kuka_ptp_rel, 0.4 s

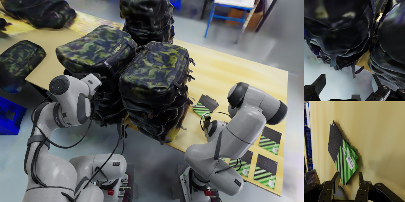R joints -39 42 7 -145 158 122 -98, 442 -410 57, 80 -9 -59, -59 9 -81, 40. L joints 4 -63 6 -162 1 125 7, 345 298 520, 44 -3 -90, 0 -100 3, 88. Camera -126 1 1250, 53 1 -85, 1 -100 -1

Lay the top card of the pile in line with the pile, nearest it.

R: PTP_REL {A1 -1.19, A2 2.72, A3 0.84, A4 2.03, A5 -0.29, A6 -0.54, A7 -1.46}
R: GRIP(40.1)
L: GRIP(88.4)
